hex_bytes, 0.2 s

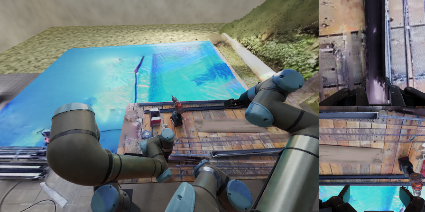R 397 507 477, -2 88 47, -100 0 -4, 88. L 37 912 361, -1 100 0, 6 0 100, 33. Camera 928, -1 72 69, 100 1 0

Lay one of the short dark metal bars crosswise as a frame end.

8008008008008008000008048017FC80880B803FFF
